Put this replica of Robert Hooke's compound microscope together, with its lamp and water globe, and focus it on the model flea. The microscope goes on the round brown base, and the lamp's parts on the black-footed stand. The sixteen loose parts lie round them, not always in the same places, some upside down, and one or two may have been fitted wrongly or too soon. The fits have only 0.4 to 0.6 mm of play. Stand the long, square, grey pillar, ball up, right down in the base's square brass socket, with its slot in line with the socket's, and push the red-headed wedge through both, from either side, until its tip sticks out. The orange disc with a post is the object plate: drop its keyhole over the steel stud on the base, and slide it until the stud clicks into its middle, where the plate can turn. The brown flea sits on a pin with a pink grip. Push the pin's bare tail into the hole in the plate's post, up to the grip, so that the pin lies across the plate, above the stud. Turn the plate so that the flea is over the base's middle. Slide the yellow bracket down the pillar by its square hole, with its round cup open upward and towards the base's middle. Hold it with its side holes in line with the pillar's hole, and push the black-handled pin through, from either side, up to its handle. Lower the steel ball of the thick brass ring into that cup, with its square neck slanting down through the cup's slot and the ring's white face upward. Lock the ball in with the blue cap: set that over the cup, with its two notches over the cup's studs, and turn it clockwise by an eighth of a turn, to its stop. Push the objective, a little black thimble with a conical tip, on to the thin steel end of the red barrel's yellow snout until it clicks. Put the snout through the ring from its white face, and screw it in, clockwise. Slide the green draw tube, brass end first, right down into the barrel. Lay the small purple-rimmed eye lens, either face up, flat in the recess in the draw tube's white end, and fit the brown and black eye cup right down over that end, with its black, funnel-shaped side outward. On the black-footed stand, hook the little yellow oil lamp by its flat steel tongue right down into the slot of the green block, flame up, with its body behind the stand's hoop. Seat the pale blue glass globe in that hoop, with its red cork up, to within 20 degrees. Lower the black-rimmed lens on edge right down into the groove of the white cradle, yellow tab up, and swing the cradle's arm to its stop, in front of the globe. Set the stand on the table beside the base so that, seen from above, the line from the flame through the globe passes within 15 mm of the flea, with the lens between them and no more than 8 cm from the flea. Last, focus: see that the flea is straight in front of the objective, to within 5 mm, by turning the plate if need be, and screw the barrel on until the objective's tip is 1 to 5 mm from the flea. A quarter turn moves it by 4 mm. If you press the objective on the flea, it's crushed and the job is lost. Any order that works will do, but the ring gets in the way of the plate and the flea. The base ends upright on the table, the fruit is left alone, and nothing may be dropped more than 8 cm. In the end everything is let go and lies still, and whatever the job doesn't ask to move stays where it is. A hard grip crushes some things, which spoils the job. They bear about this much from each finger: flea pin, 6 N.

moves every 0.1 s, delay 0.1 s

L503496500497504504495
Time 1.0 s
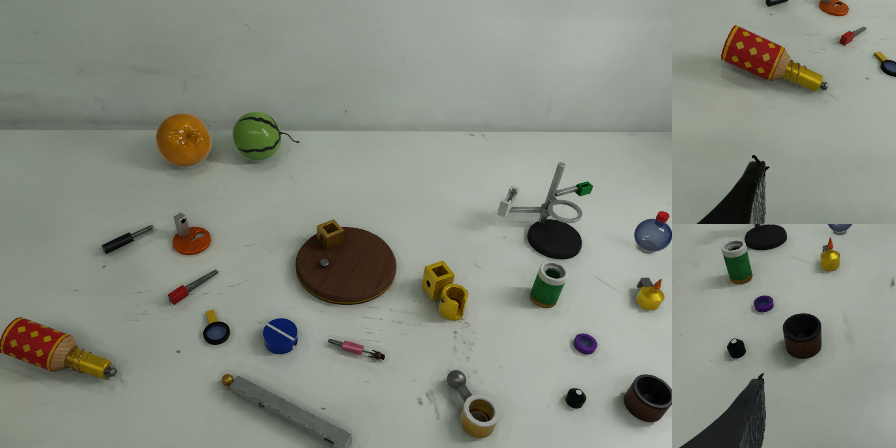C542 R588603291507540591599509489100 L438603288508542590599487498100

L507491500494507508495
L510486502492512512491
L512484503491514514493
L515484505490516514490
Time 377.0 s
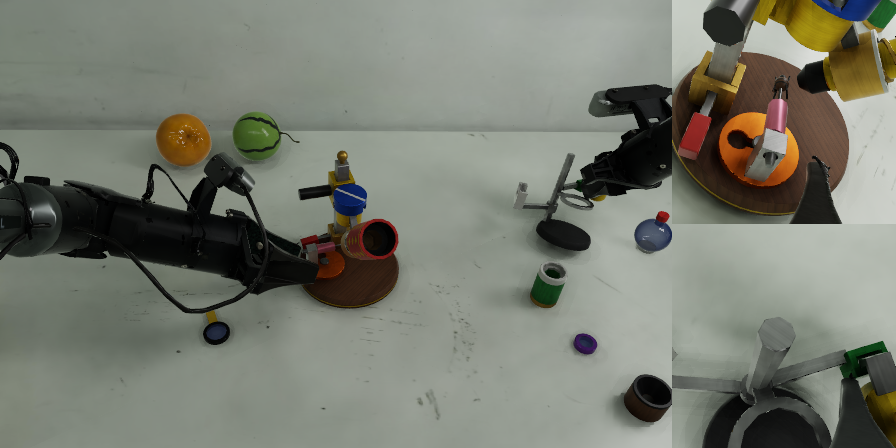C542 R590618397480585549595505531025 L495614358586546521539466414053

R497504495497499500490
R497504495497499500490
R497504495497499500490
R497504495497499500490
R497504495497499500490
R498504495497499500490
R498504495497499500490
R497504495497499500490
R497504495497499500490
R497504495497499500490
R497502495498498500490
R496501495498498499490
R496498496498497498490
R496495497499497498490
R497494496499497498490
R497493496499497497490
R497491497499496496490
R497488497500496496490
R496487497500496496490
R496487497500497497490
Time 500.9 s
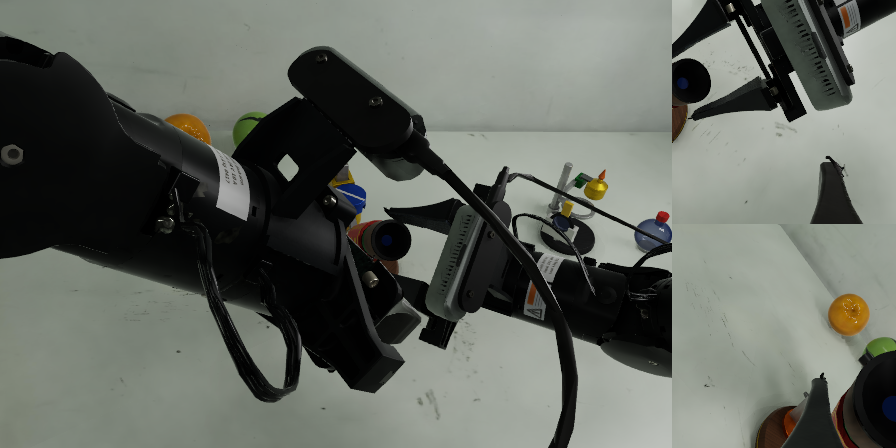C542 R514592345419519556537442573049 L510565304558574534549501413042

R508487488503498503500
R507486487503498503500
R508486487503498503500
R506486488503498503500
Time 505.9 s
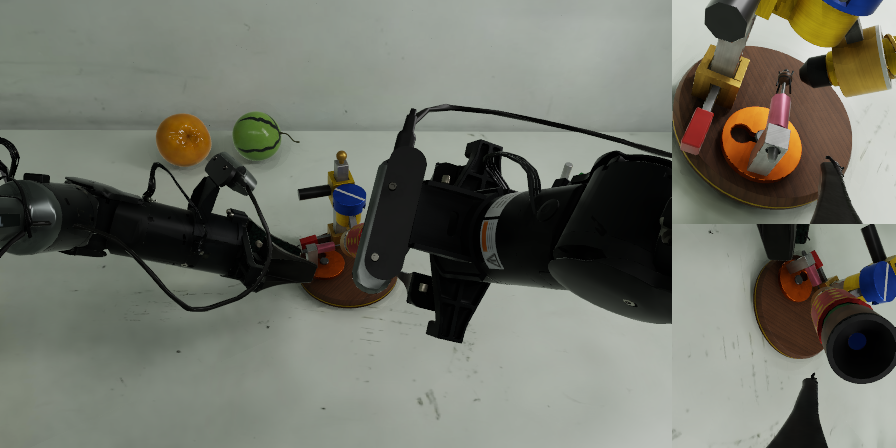C542 R519585338471567568523436573057 L494614358585548521540466415042

R493509508499503495500 L500498501500501497500
R494508507499503496500 L500498501
R494507506499503496500
R494506506499503496500
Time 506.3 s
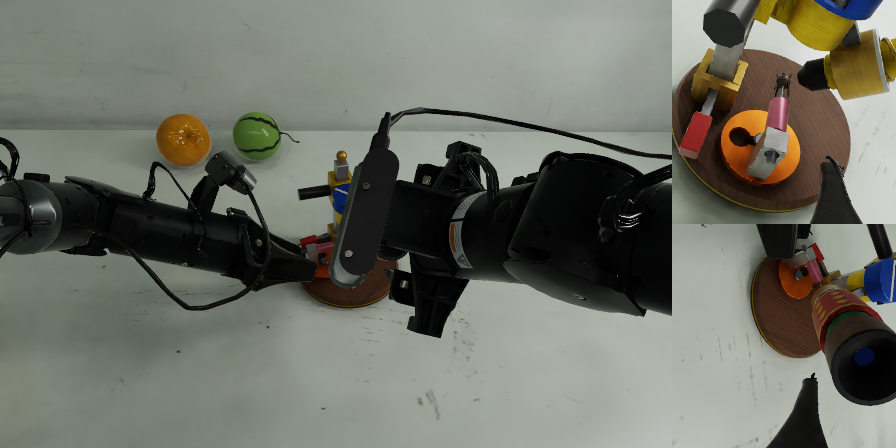C542 R518587340475568568523435573057 L495614358586547521539466415042

R494506506499502496500
R496505504499502496500
R497504502500501497500
R498502500
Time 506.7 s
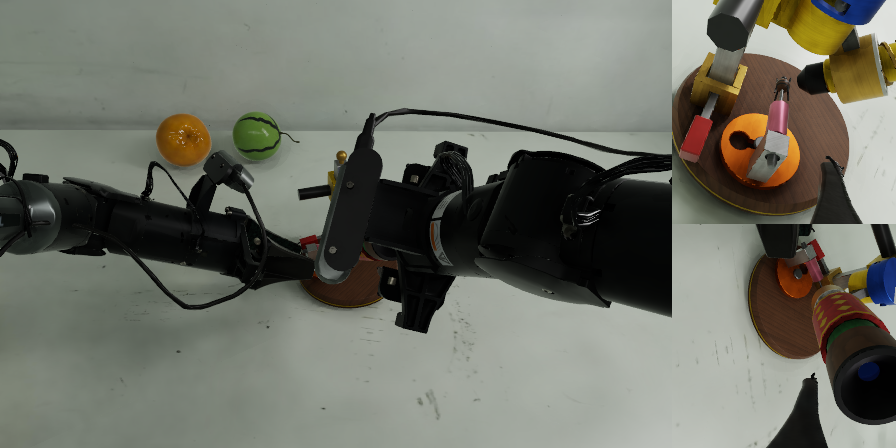C542 R517588342478569569523435573057 L495613358586546520539465415042

R498502500
R498502499
R498502499
R499502500
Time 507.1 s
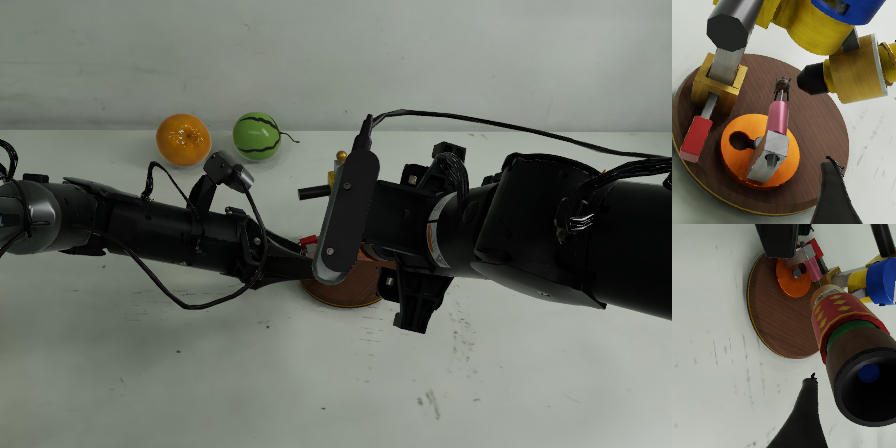C542 R516588342479569569523435572057 L495613358586546520539465415042

hold
hold
hold
hold
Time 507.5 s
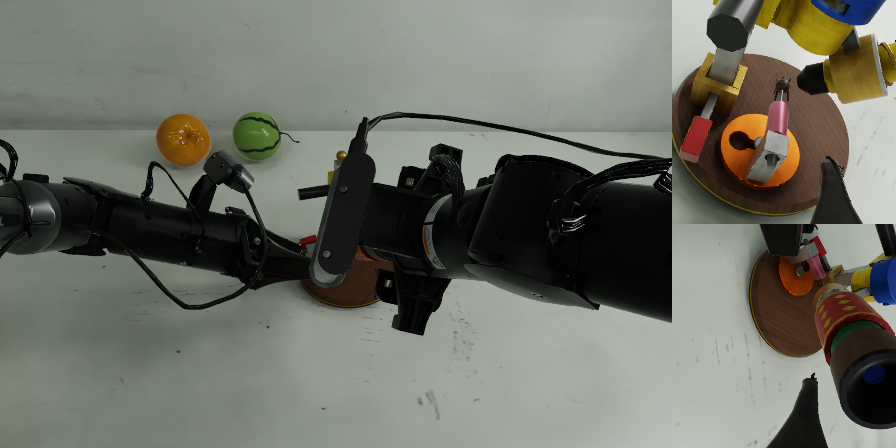C542 R516589342480570569522435572057 L495613358586546520539465415042

R498504505
R498509510499500500500
R496515517
R495516519
R496512517
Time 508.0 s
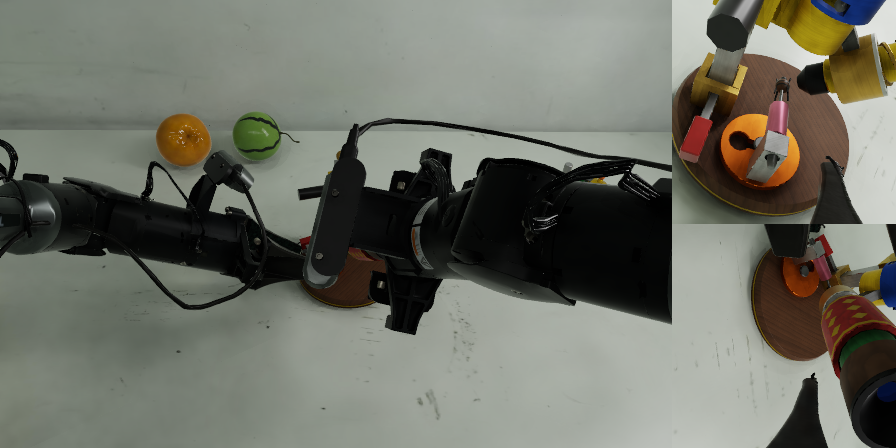C542 R515593345481571568521436574057 L495613358586546520539465415042

R496510515
R497507514
R497507513
R498506512
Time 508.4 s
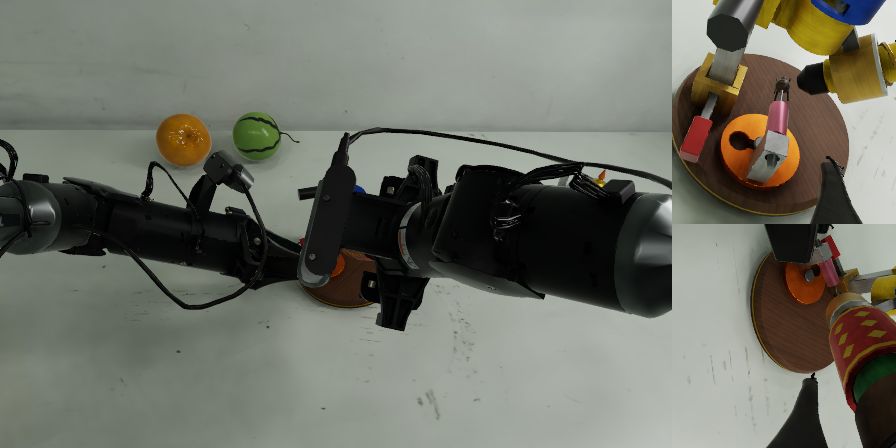C542 R514597349481571568521436574057 L495613358586546520539465415042

R498504510
R498504510
R498503510
R498504510
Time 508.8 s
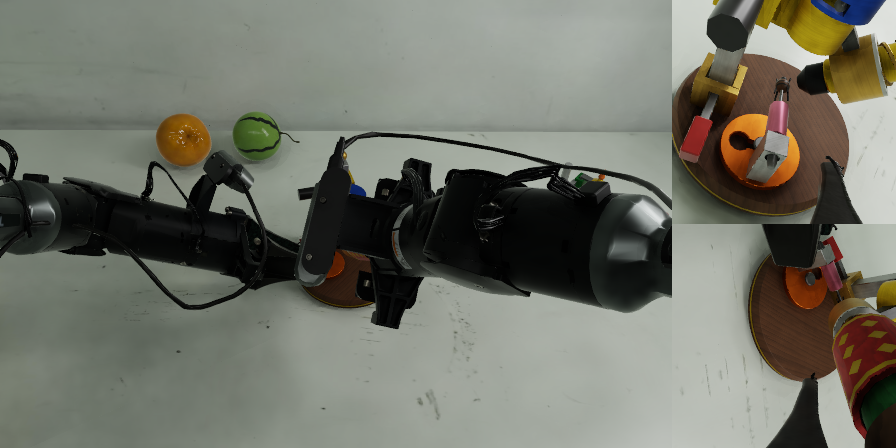C542 R513599351481571568521436574057 L495613358586546520539465415042

R499503508
R500501506
R500499505
R500498504
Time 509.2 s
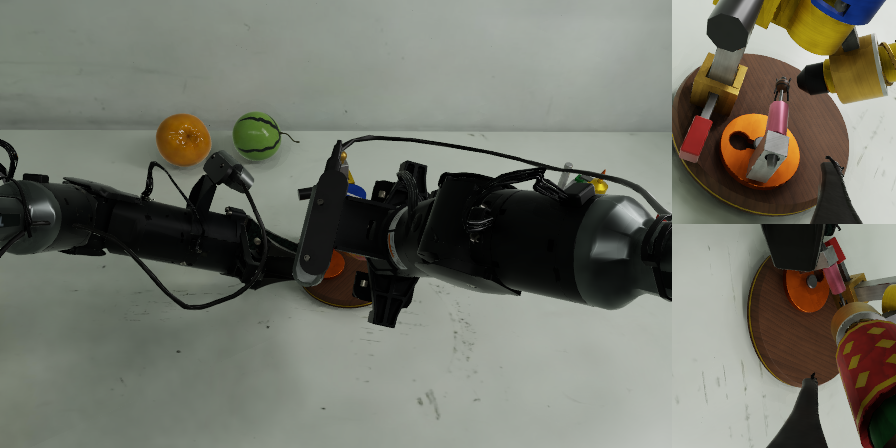C542 R513601352481571567521436574057 L495613358586546520539465415042

R501497504
R501498503
R500499501
R500499500
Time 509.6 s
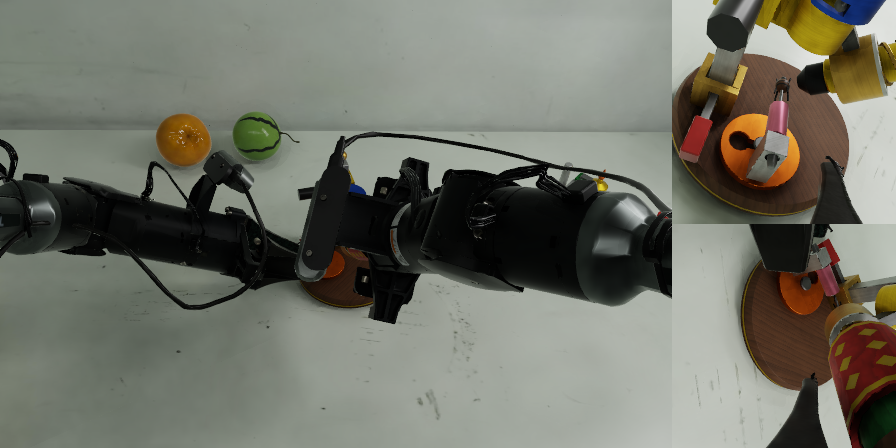C542 R513600353480570568522436573057 L495613358586546520539465415042

hold
hold
hold
R500500499500501500460
R500500500500501499460
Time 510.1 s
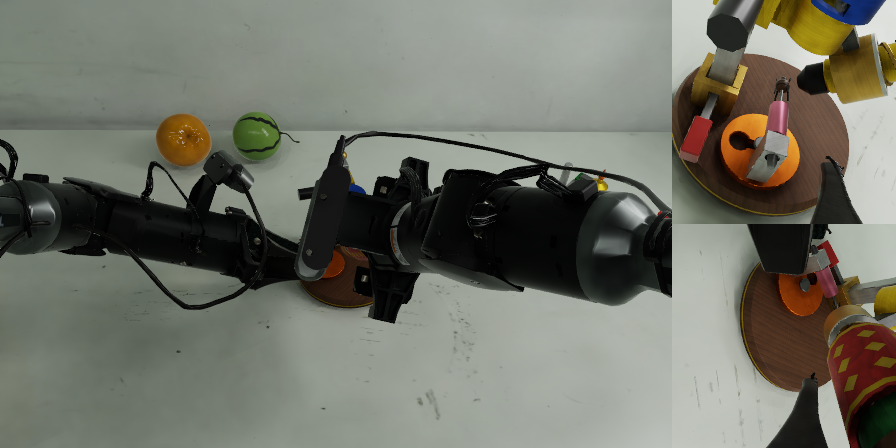C542 R513600353479570568522436573050 L495613358586546520539465415042

R500500500500501499460
R500500499500500499460
R501500500500500499460
R501500500500500499460
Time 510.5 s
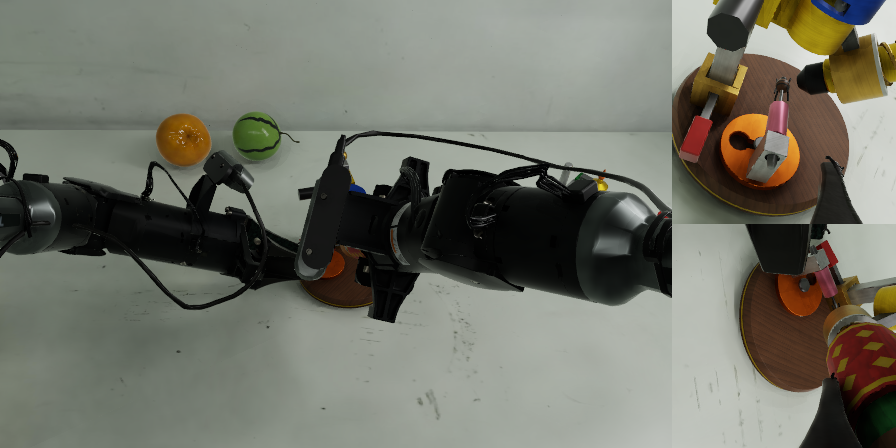C542 R513600354480570568522436573041 L495613358586546520539465415042

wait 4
R500499500499504504490
R499499500498507508490
R499499500496512513490
R499499500496515516490
R499499500495516518490
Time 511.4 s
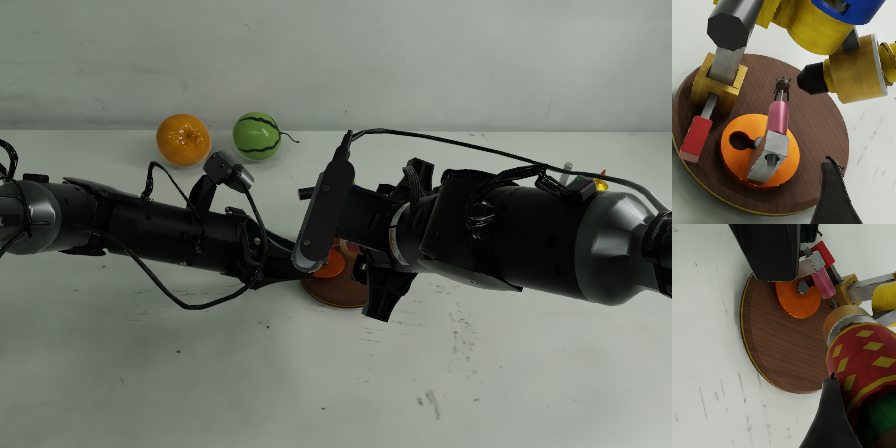C542 R513600354480570568532439572041 L495613358586546520539465415042

R499499500495517518490
R499499500495517518490
R499500500495517519490
R499500501495517518490
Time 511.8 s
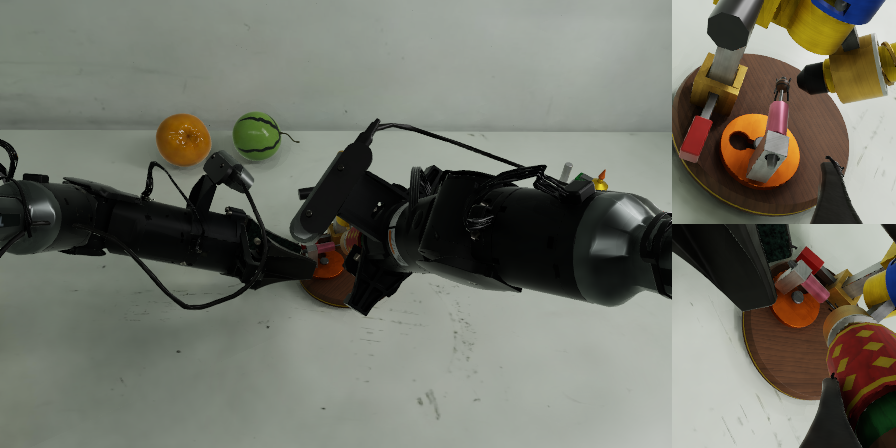C542 R513600354480570568559453566041 L495613358586546520539465415042

R499500501495516518490
R499500500495516518490
R499500500495516518490
R499500500495517519490
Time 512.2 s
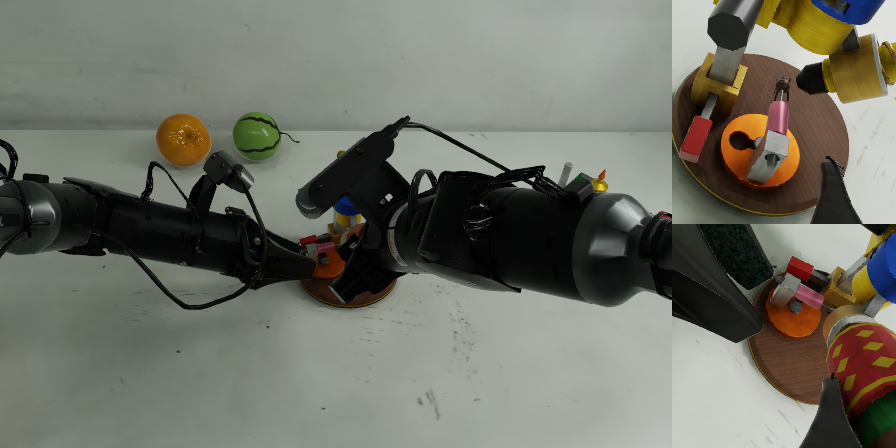C542 R513600354480570569577468555041 L495613358586546520539465415042

R499500500496517518490
R499500500496516518490
R499500500496516518490
R499500500495516518490
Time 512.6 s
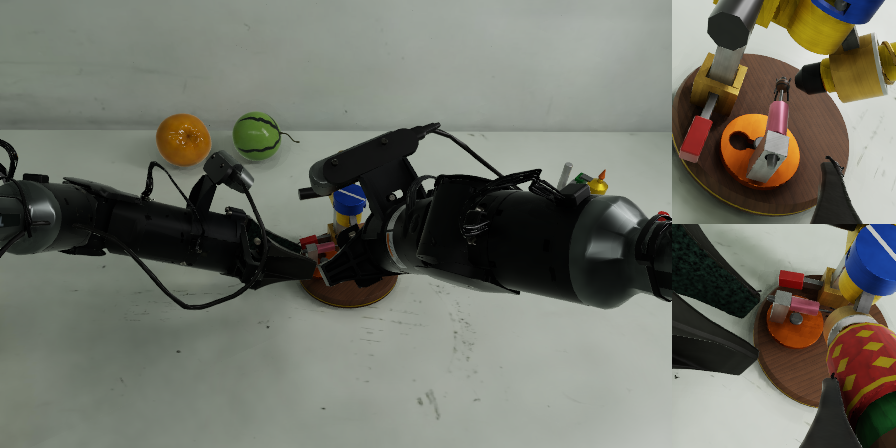C542 R513601354481570569590484542041 L495613358586546520539465415042

R499500500495516518490
R498500500496515518490
R498500499496516518490
R498500499495516518490
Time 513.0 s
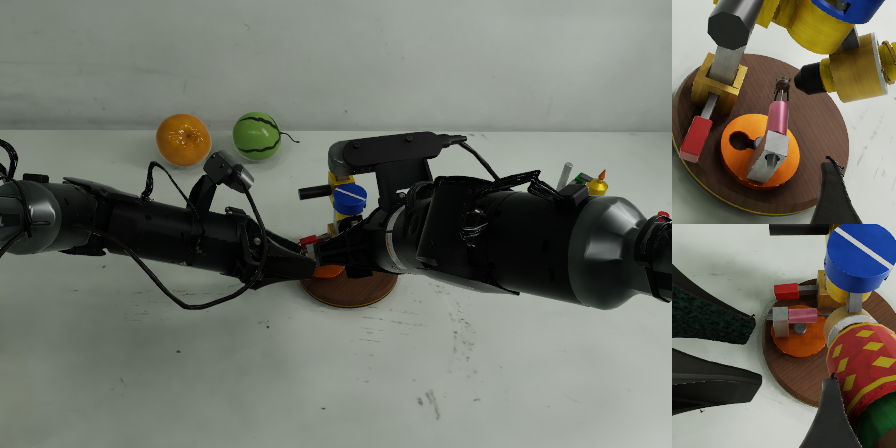C542 R513601354481569569597503524041 L495613358586546520539465415042

R498500500495515518490
R499500500495515518490
R498500500495516518490
R498501500496513515490
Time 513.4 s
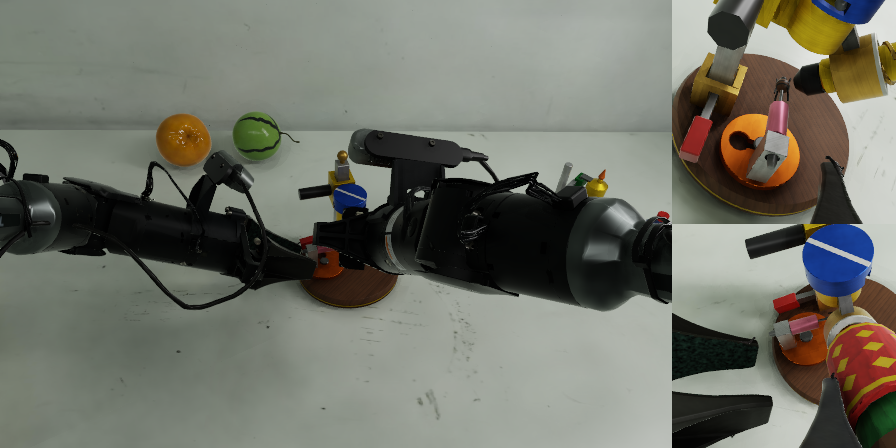C542 R513601354481569570598521506041 L495613358586546520539465415042

R498501500497509511490
R499501500499505506490
R499501501500502503490
hold
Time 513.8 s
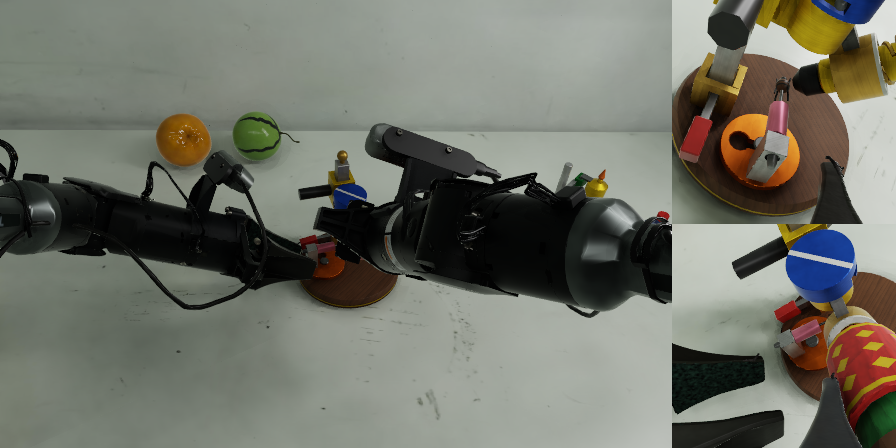C542 R513601354481569570595532494041 L495613358586546520539465415042

hold
hold
hold
R499500499500499500514
R498500499500500500512
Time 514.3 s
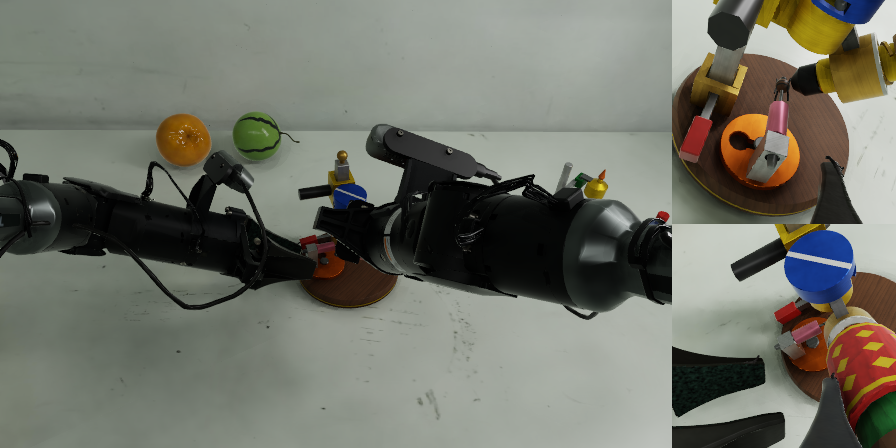C542 R513601354481569570595532494041 L495613358586546520539465415042

R498501499500500500517
R498501499500500500507
R500501499
hold
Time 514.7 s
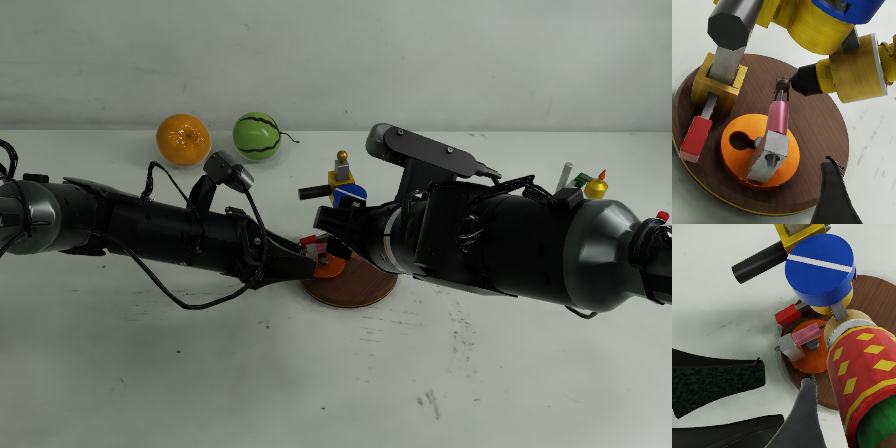C542 R513601354481568570595532494058 L495613358586546520539465415042

R500502499
R500502498
R499502498
R500501499
R500501499
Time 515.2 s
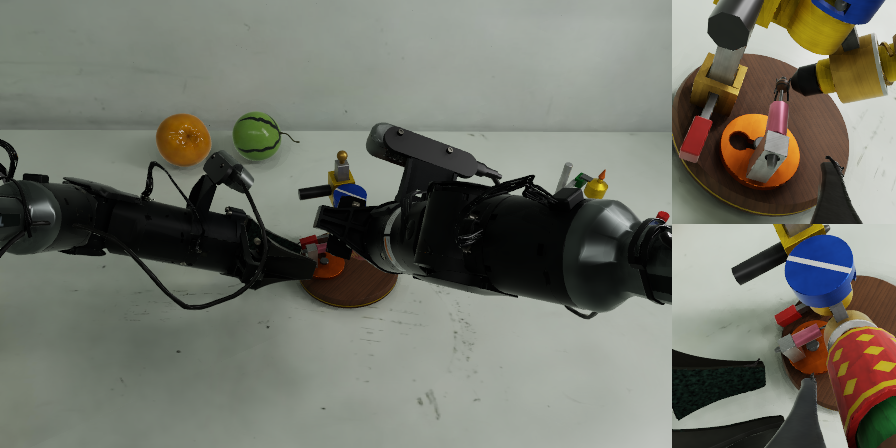C542 R513601354481568571595532494058 L495613358586546520539465415042

R500501499
R500501499
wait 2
R502494492
R504487485
R507474475
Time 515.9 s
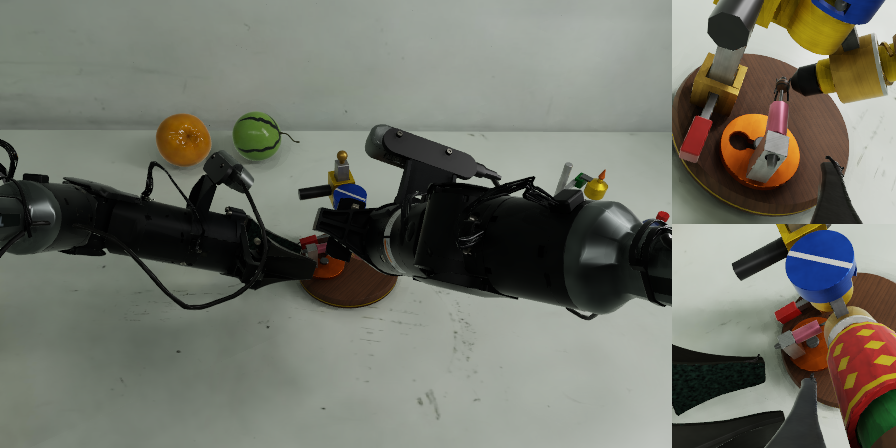C542 R513601353481569570595532495058 L495613358586546520539465415042

R511464469500502500500
R514455468499502498473
R515450469498502497473
R521461480495500493483
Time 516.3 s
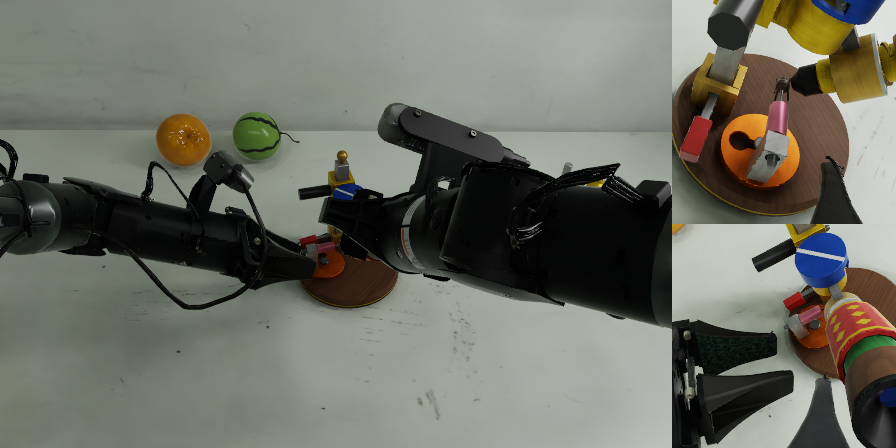C542 R515589344481569570595531495042 L495613358586546520539465415042

R525471491493498491492
R529492505491495489492
R534507515490495488492
R532513518490495490490
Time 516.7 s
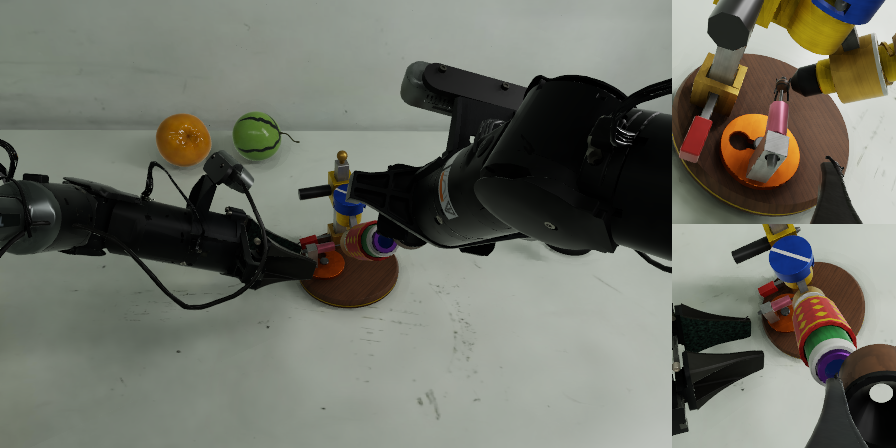C542 R522582341486576564598521496038 L495613358586546520539465415042

R532518519490493491490
R533520520489491492490
R532519520490490493490
R533517521491489496490
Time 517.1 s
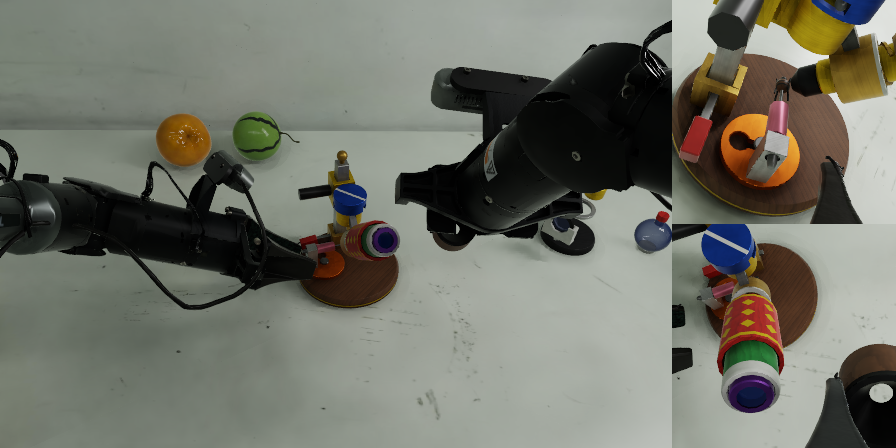C542 R532588347489584553599511503038 L495613358586546520539465415042

R534516521491488498490
R533515521492487499490
R533513521494486500490
R534511522496485502490
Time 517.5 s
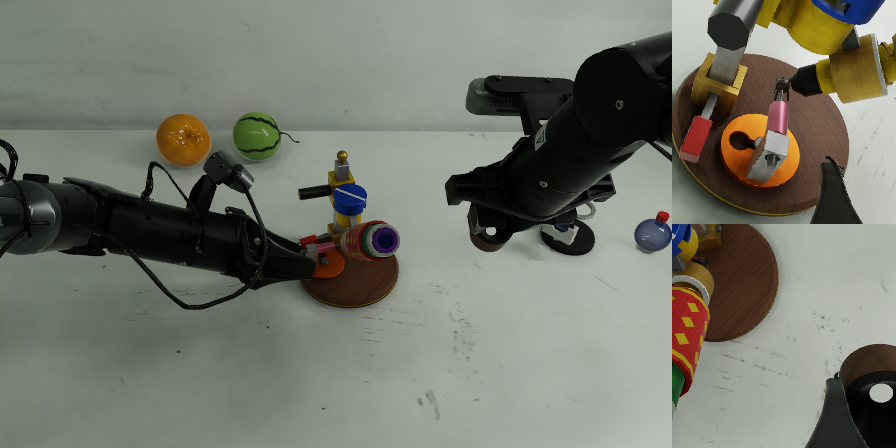C542 R543594354485589543598508516038 L495613358586546520539465415042

R534509521497485503490
R535506522500485504490
R536504522503485505490
R534502521504486506490
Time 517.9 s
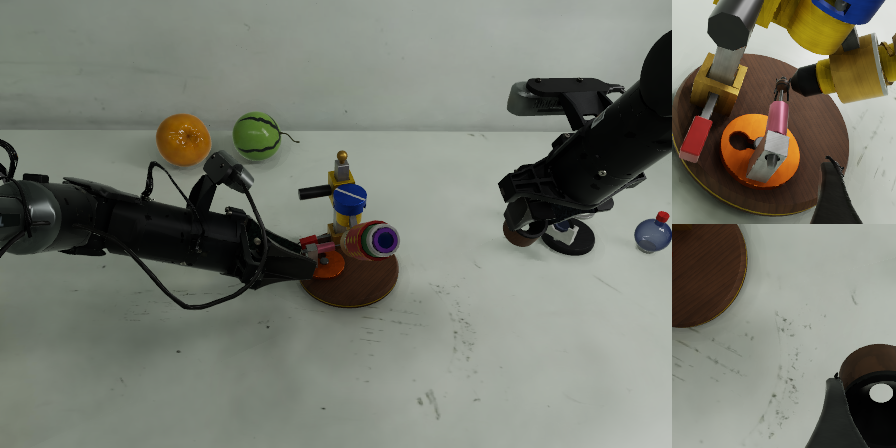C542 R555598360476590537594512532038 L495613358586546520539465415042

R534500523507486506490
R534498525509485507490
R529496523510487506490
R528496526512488506490
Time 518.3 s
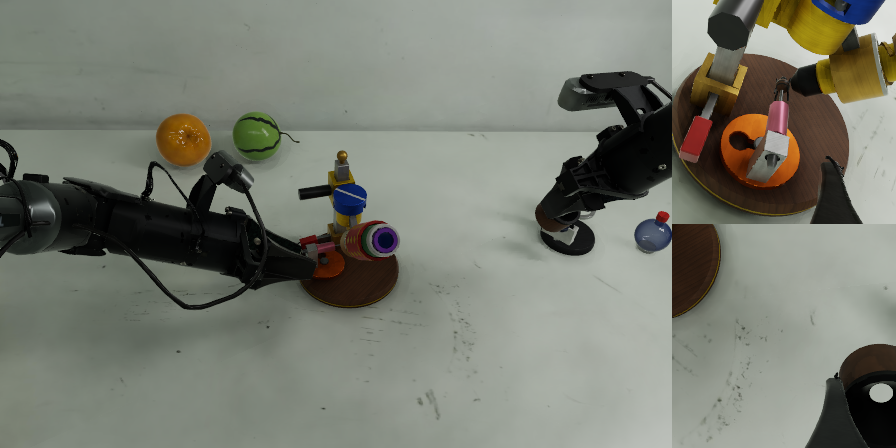C542 R566599368464585538587515548038 L495613358586546520539465415042

R526495530514488506490
R520496525512490505490
R520495523512491504490
R519495521511492503490
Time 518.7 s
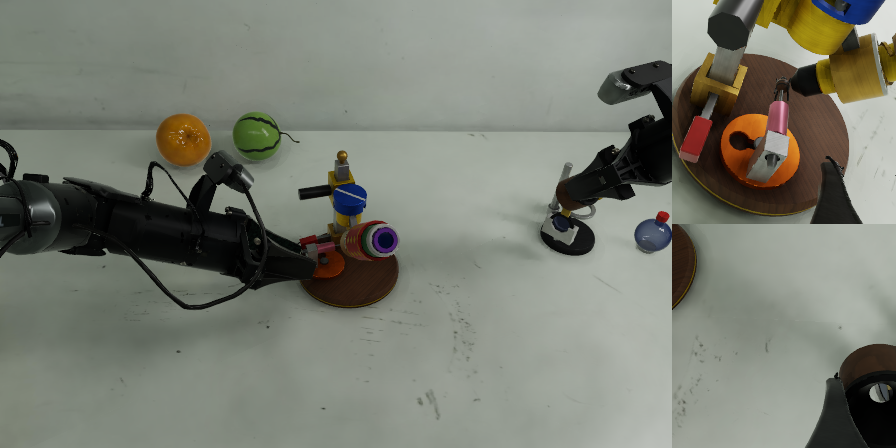C542 R574599376455578544579512560038 L495613358586546520539465415042

R519494520512493503490
R516495516510495503490
R514495513508496503490
R512494511507496502490
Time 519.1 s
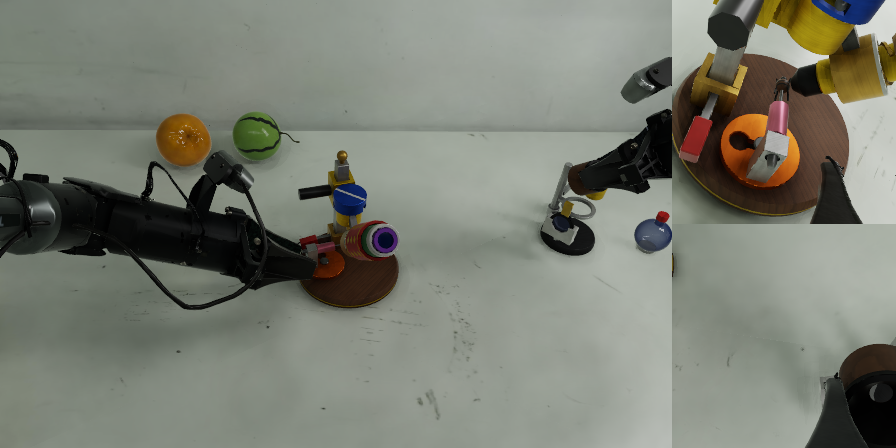C542 R579599383449571549574506567038 L495613358586546520539465415042

R510494509506497502490
R509494507505498502490
R509495506505498502490
R509495506505498502490
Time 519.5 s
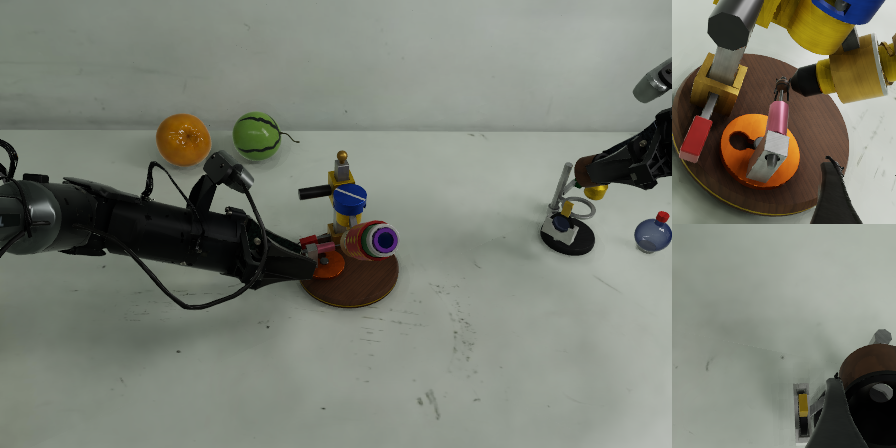C542 R582599385448568551572503570038 L495613358586546520539465415042

R510495507505498502490
R508495505504499502490
R505495503
R503495501
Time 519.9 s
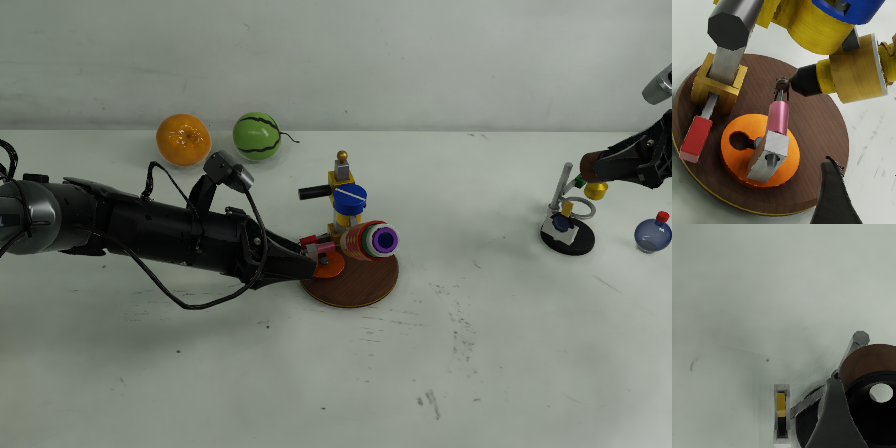C542 R584599387446566553570500571038 L495613358586546520539465415042

R502495501
R503496501
R503496501
R502496501
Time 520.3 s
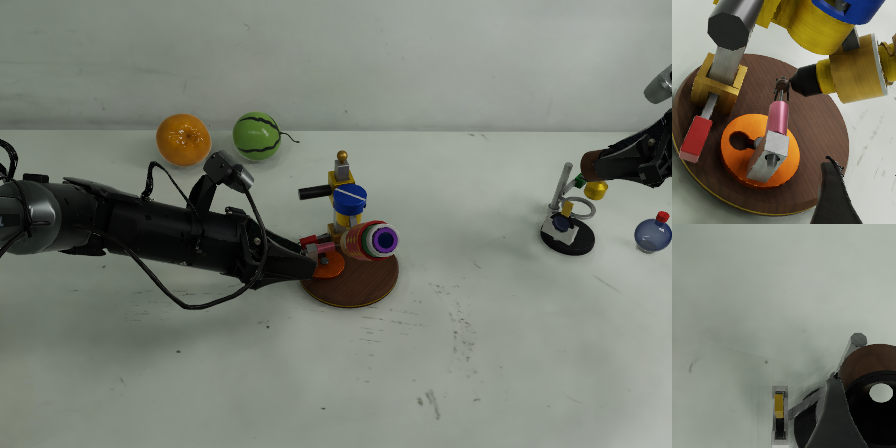C542 R584598387446565554570500571038 L495613358586546520539465415042

R501498500
hold
hold
hold
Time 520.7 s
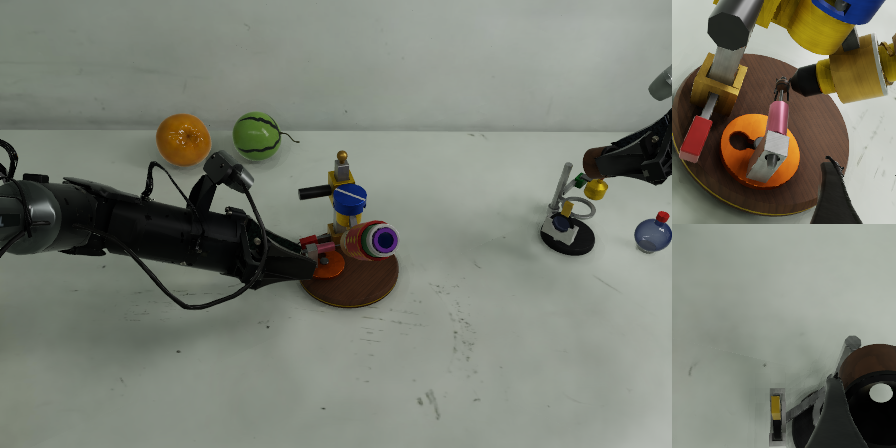C542 R584598387445564554570500571038 L495613358586546520539465415042

hold
R495497496494503502490
R490494493490507504490
R486490490485511505490
R484486488483513505490
R483485486482515505490
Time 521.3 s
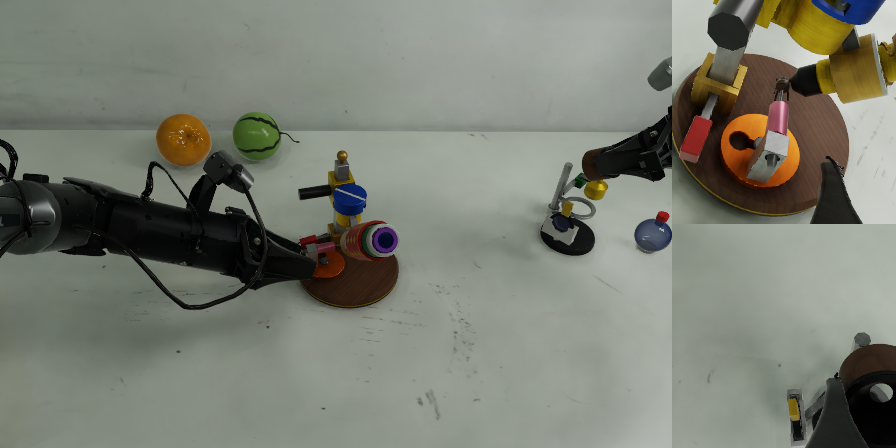C542 R582596385447568551577514562038 L495613358586546520539465415042

R485484486483516504490
R488483487484517503490
R489483487484518503490
R490483487485519502490
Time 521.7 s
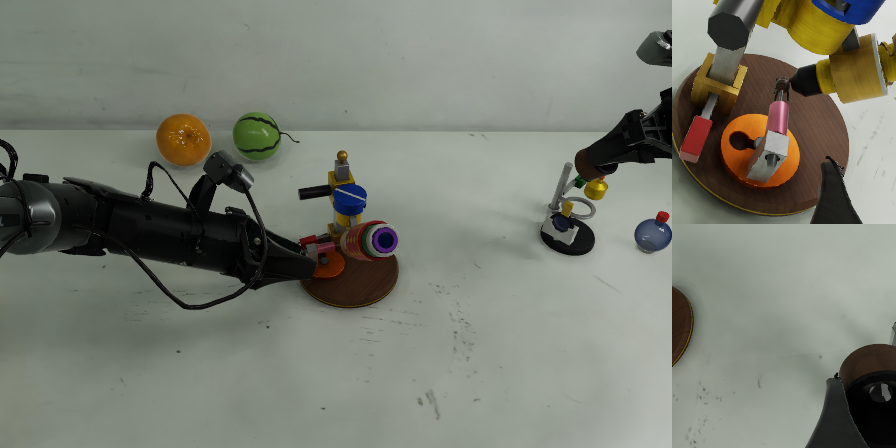C542 R579592381451574546585528545038 L495613358586546520539465415042

R492483488486519502490
R493484488487520501490
R495486488488521501490
R495497486487520501490
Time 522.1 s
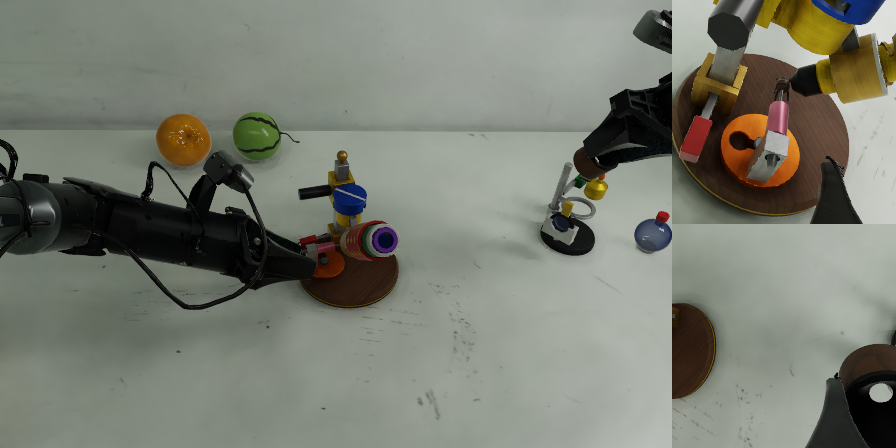C542 R576588377458580542591537520038 L495613358586546520539465415042

R494508485486519501490
R493524481484519500490
R493534478483518500490
R494537476484518499490
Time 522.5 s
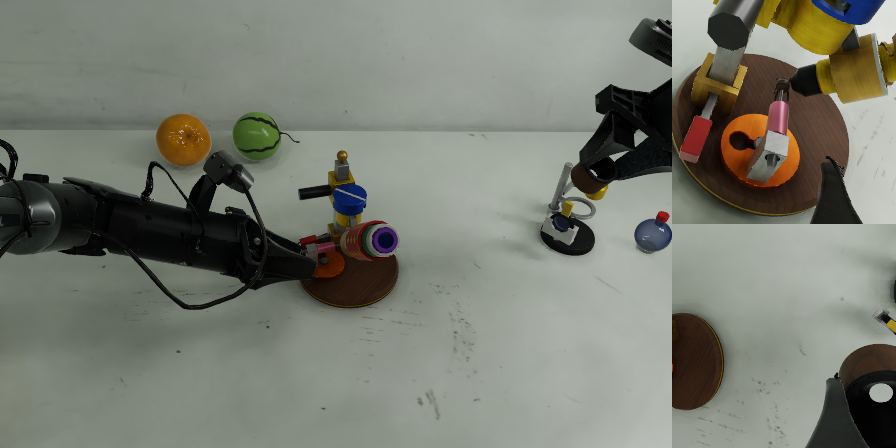C542 R574592371465586536591540493038 L495613358586546520539465415042

R496535477486518498490
R498522486492513497490
R498521485492513497490
R498524482491514496490
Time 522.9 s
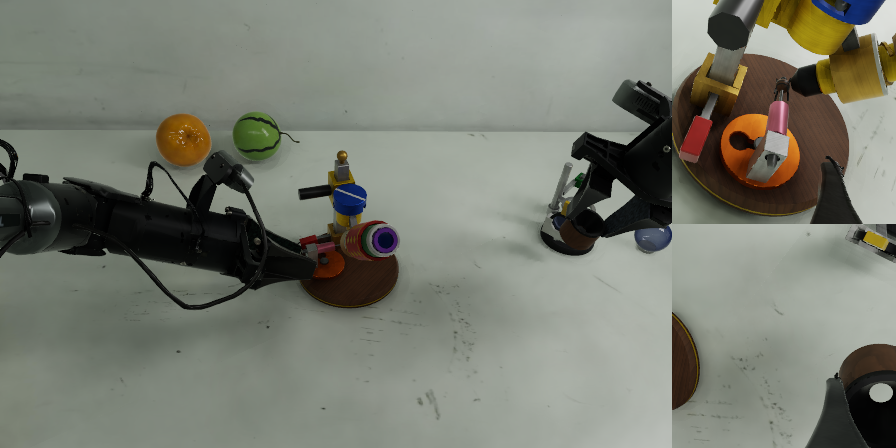C542 R572603363470592525588537470038 L495613358586546520539465415042

R498519484493511496490
R498522481492512496490
R499522479492512495490
R499520481493511495490
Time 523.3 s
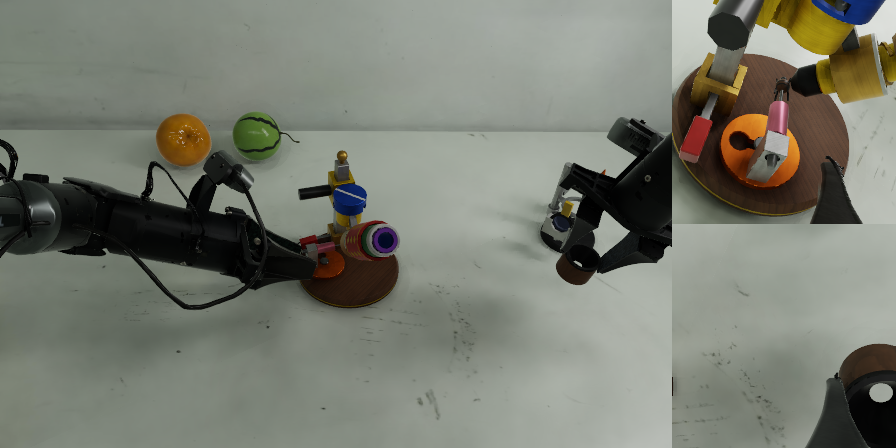C542 R571611356475595518584530455038 L495613358586546520539465415042

R500519483495510495490
R501516485496508495490
R501514487497507495490
R501512489498506496490
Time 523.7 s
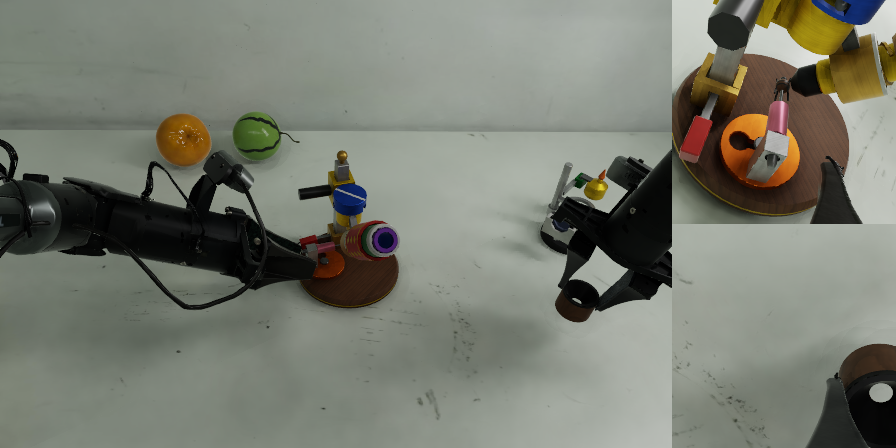C542 R571617350480597511579522442038 L495613358586546520539465415042

R500509492499504496490
R500507495500503497490
R501507498501501497490
R501507499501501497490
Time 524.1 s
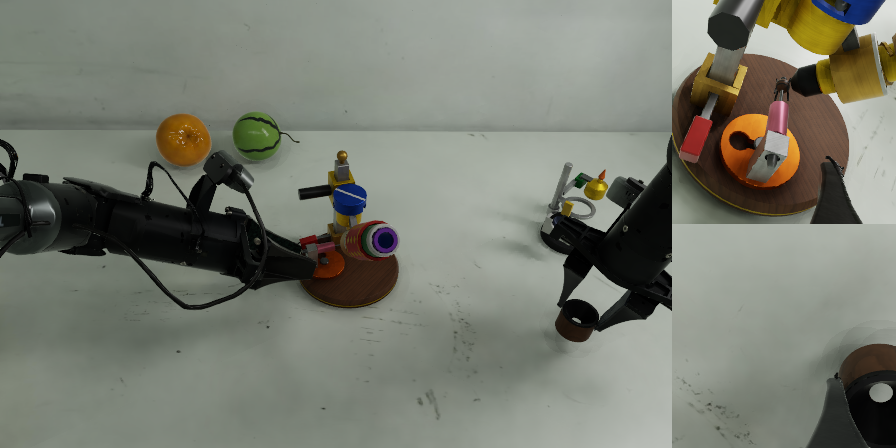C542 R570621346483598508575519437038 L495613358586546520539465415042

R501508499501500497490
R501509498501500497490
R501509498501500497490
R501507499
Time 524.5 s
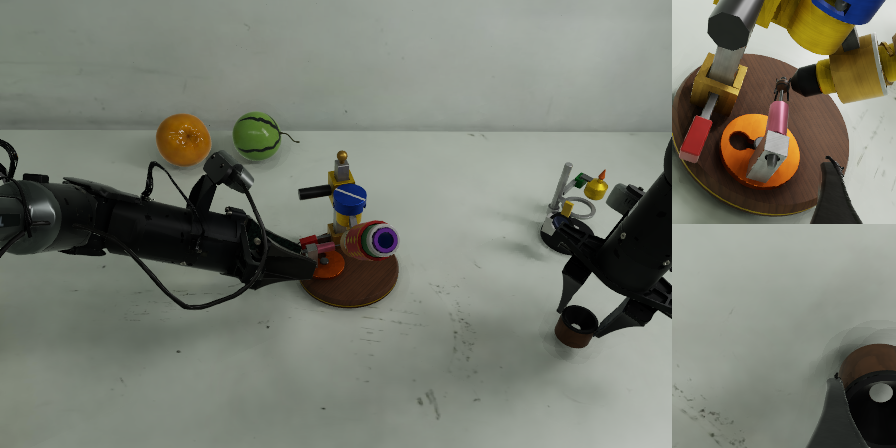C542 R571623345484598508575518436038 L495613358586546520539465415042

R500504500
R500503500
R501503500
R501502501
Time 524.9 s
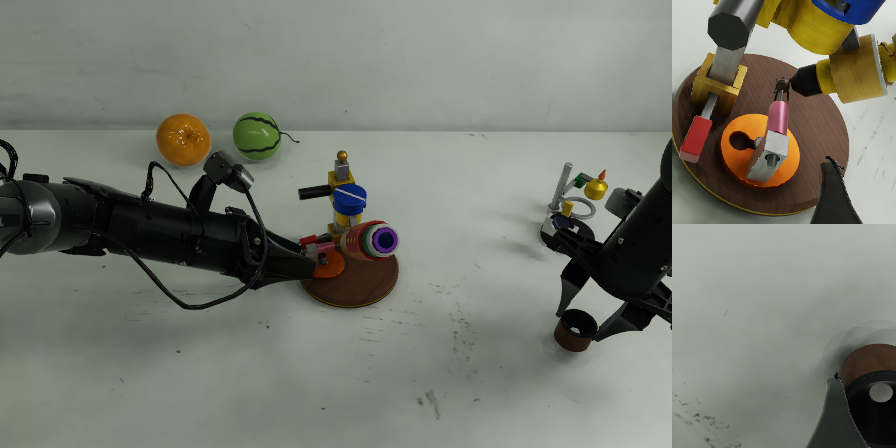C542 R571623345485598508575517436038 L495613358586546520539465415042

hold
hold
hold
hold
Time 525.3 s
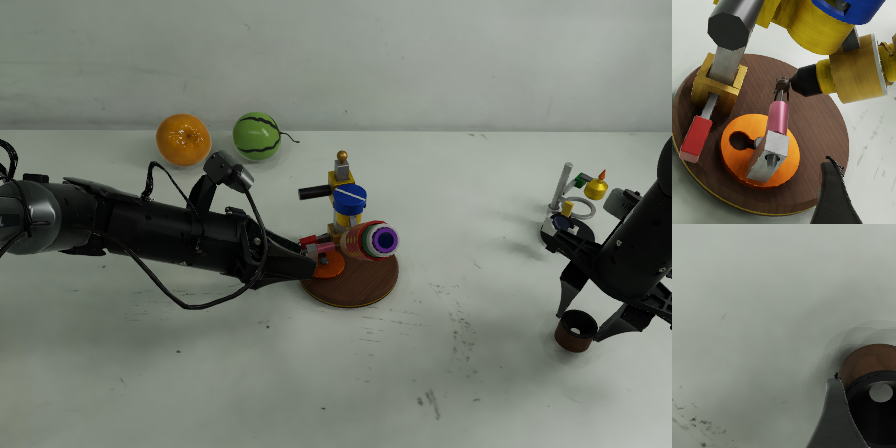C542 R571624346486599509575517436038 L495613358586546520539465415042

hold
R500503499
R500505500
R500507500
R500508500
R500506499
R500503499
